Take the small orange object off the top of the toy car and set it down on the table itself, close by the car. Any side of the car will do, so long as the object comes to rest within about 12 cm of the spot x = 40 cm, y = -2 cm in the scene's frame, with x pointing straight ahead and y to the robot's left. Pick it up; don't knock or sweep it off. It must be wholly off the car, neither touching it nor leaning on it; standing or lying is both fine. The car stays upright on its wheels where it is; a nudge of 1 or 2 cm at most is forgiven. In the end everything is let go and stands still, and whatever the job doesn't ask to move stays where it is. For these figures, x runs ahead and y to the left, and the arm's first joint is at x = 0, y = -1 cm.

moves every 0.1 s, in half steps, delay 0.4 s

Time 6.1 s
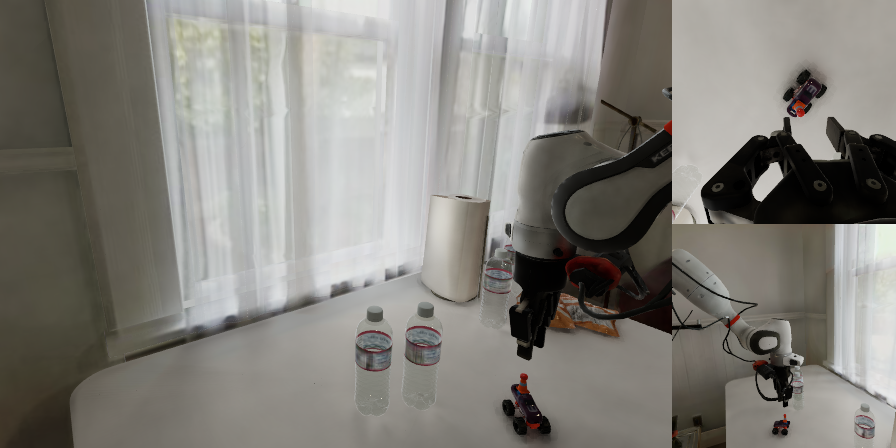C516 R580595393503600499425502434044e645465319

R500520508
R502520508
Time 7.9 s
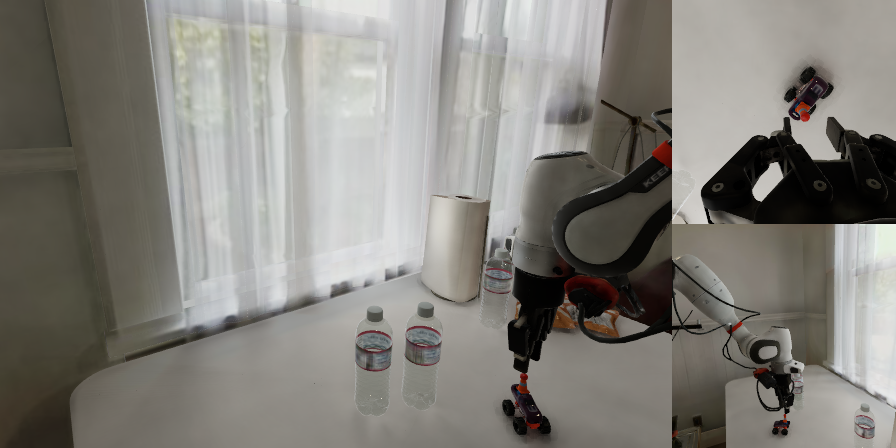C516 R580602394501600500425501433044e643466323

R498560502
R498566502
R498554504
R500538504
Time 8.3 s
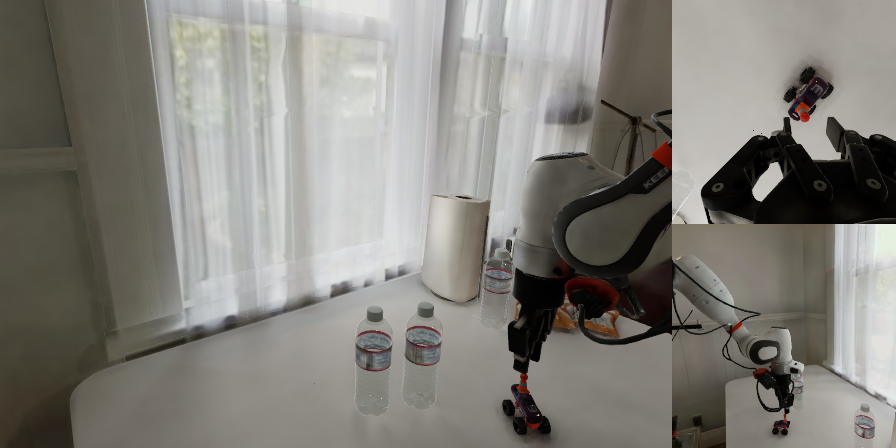C516 R580603394500600501425501433044e643467323

R500520506500500500460
R500506506500500500460
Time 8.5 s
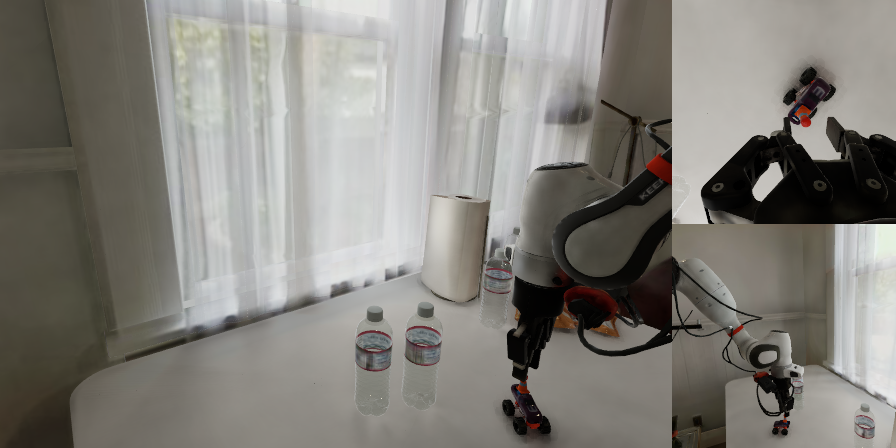C516 R580608393500600500425500433044e640468326

R498500506502500500460
R498498504502500498467
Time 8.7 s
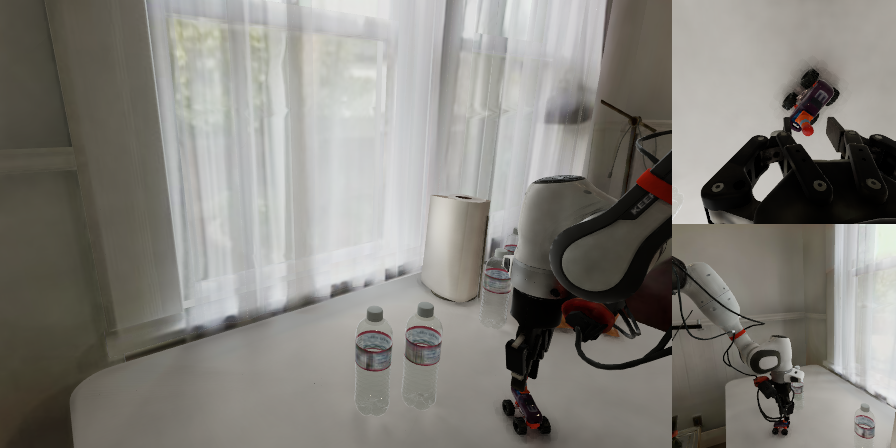C516 R580612393500600500425500434044e639468328

R498498504500500498476
R498498502500500498485
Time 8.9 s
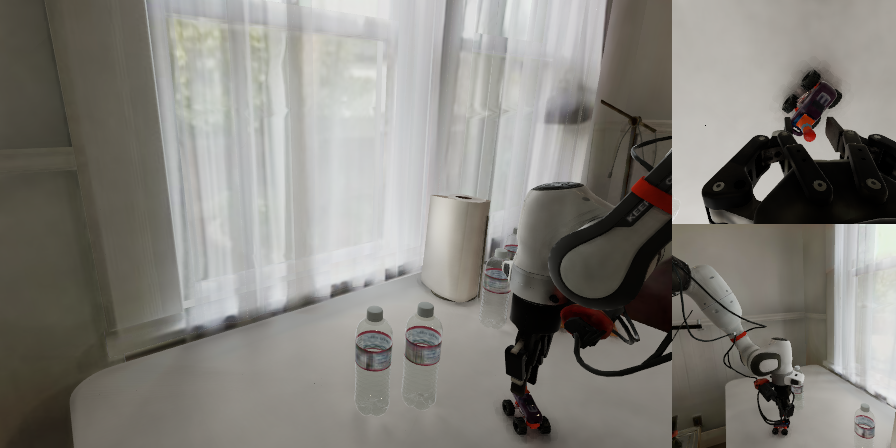C516 R580614393500600499425499434038e638469330

R498498502500500498488
R498498502500500498488
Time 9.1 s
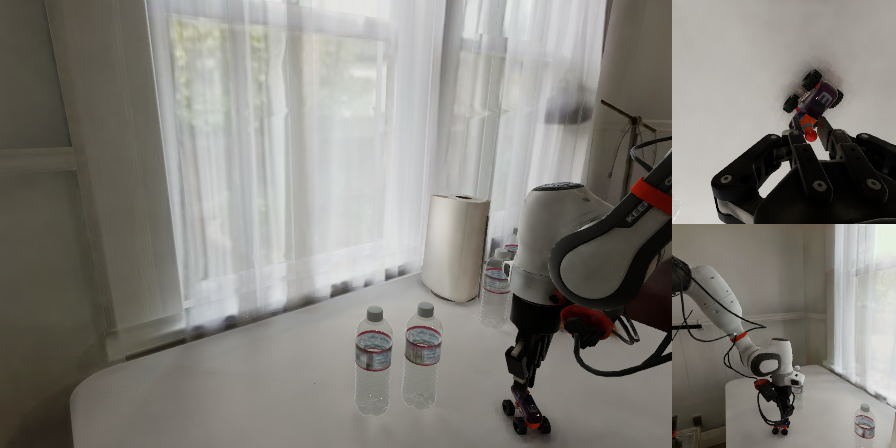C516 R580614394499600500425499434015e638469330

R498498502500500498488
hold
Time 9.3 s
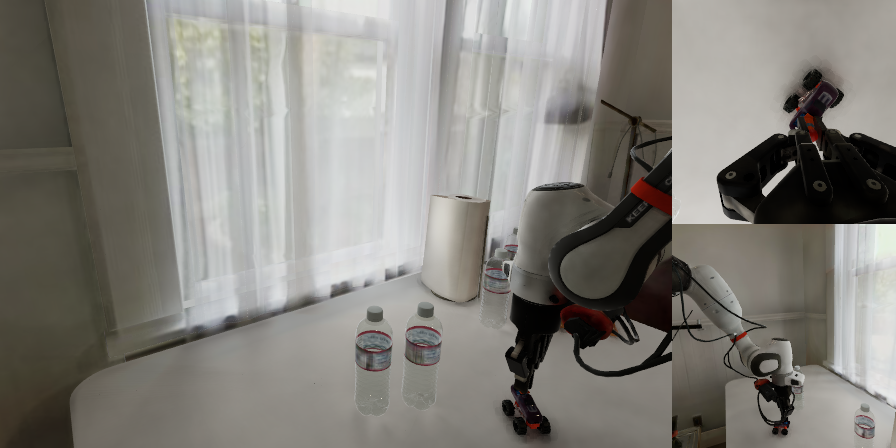C516 R580614394499600500425499434013e638469330

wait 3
R500486500
R500472500
R506454498
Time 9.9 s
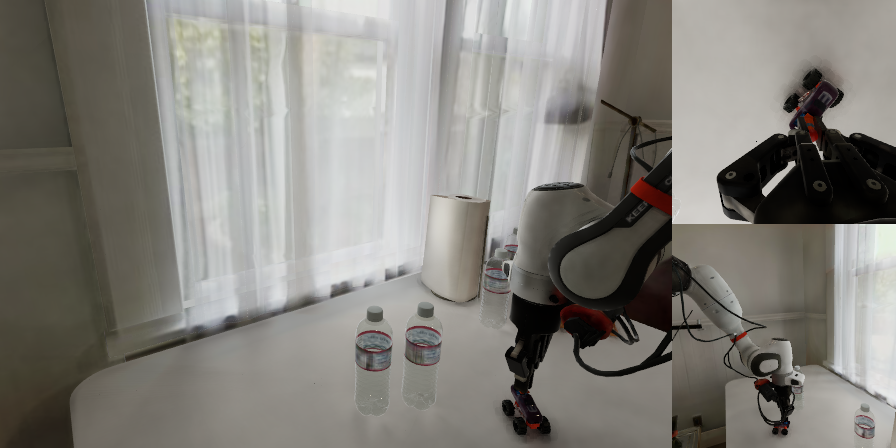C516 R580613394499600500425499434013e638469330

R514436496
R516442494
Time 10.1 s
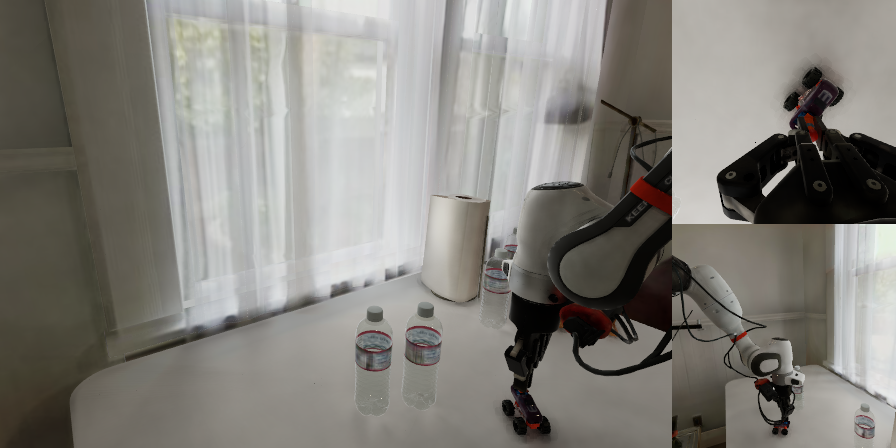C516 R580613394499600500425499434013e638469330

R514456492
R514472490
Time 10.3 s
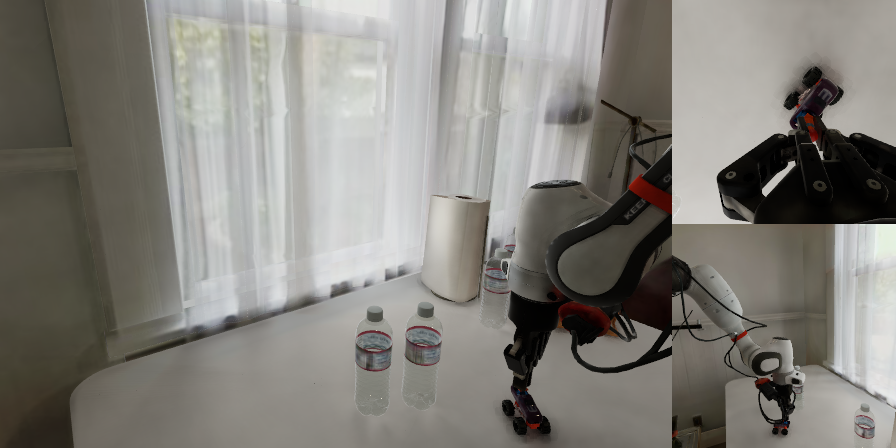C516 R579612394500600499425500434013e638469330

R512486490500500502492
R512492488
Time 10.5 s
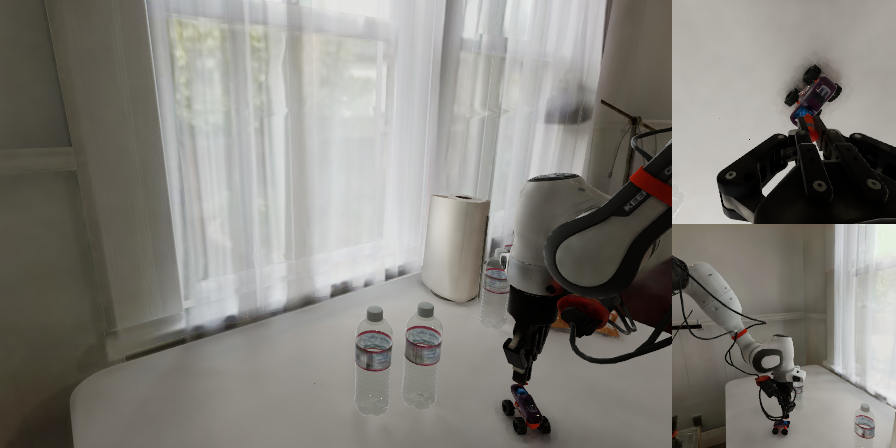C516 R579609395500600499425500434013e639468328

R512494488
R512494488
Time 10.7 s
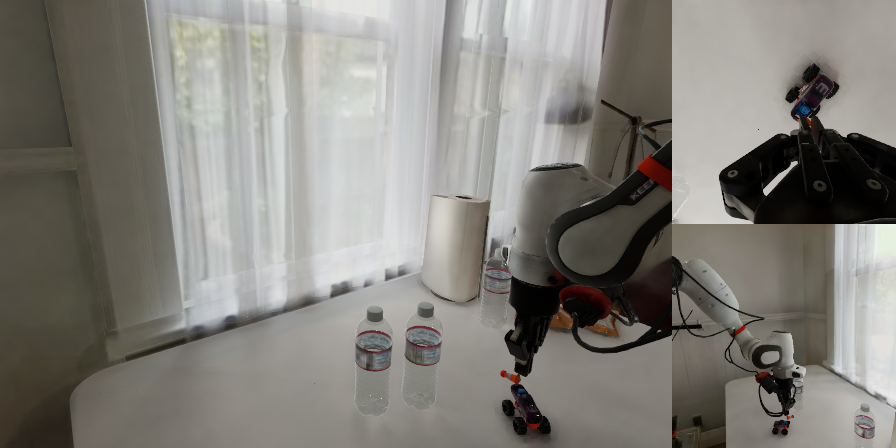C516 R580606395500600500425500434000e641468326

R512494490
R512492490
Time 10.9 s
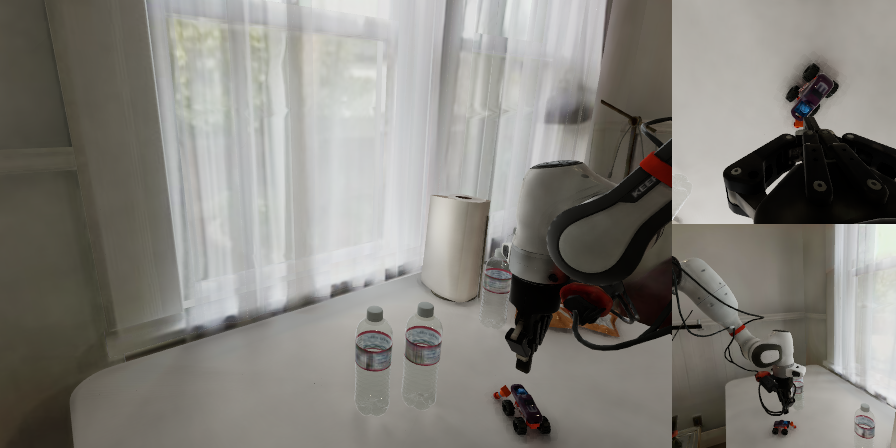C516 R580606395500600500425500434000e641467326

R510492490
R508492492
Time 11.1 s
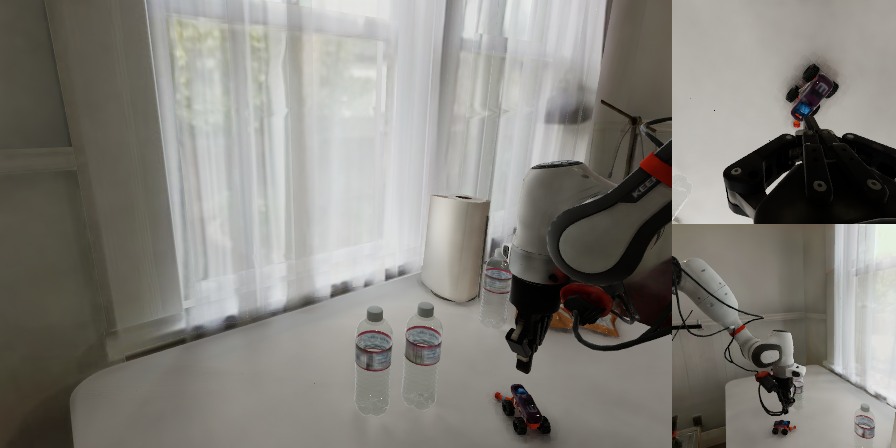C516 R580606395500600500425500434000e641467326

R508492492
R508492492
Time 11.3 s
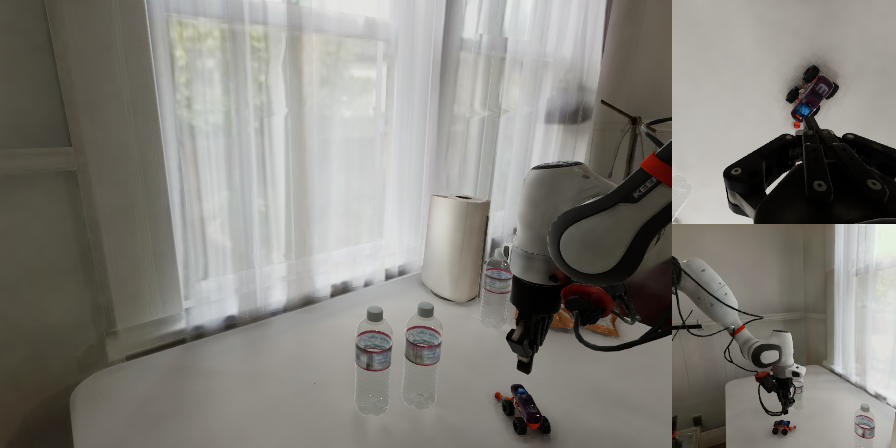C516 R580606395501600500425500434000e641467326

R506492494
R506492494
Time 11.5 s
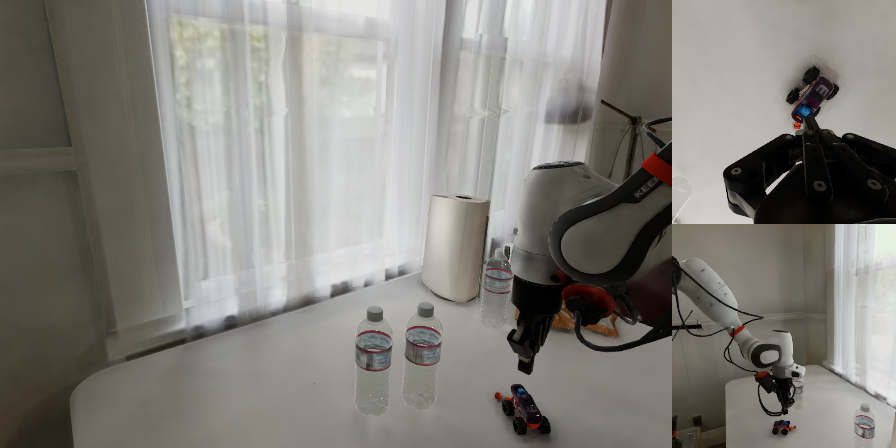C516 R580606395501600500425500434000e641467325

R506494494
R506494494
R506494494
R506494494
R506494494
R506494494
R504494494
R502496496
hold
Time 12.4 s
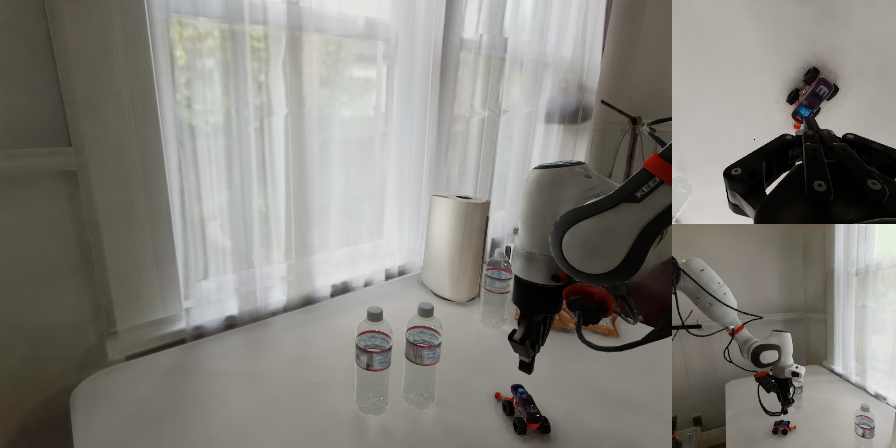C516 R581606395501600500425500434000e642467325

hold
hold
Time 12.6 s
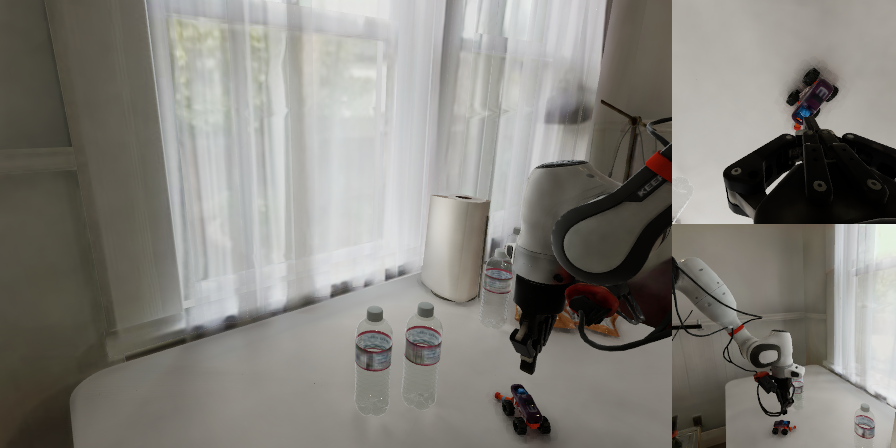C516 R581605394500600500425500434000e642467325

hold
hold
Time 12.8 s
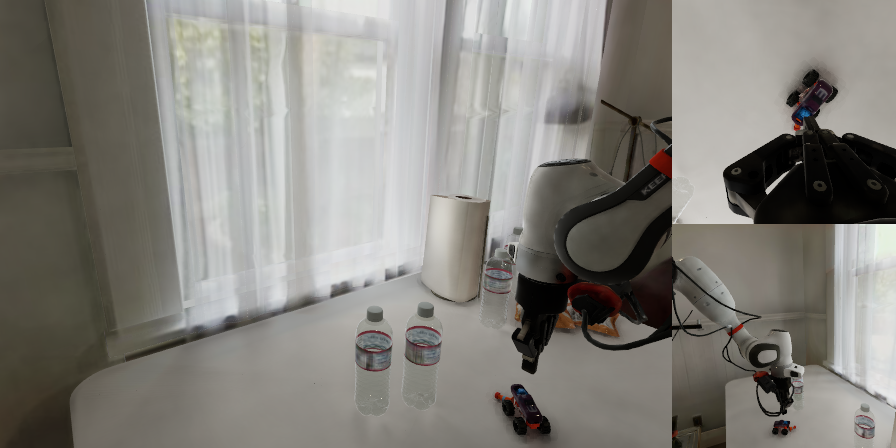C516 R582605394500600500425500434000e643467324

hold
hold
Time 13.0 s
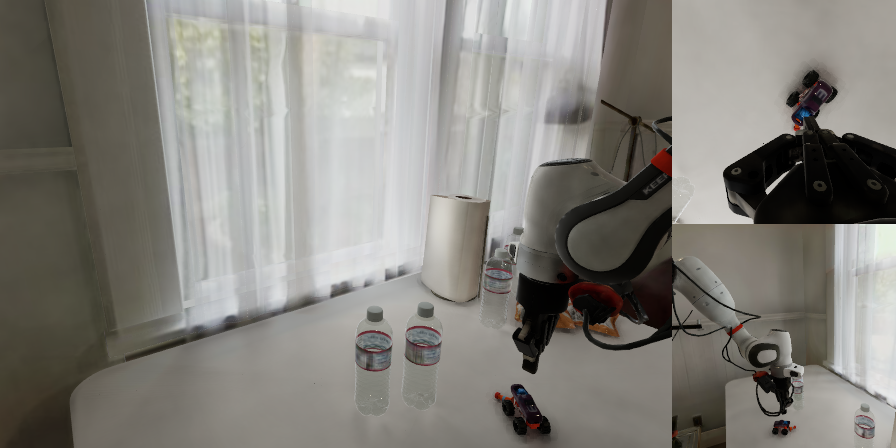C516 R582605394500600500425500434000e643467324

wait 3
R482504520496502496540
R467508539492504494540
R469508537492504492540
R467524541490504492533
R471538537490506490525
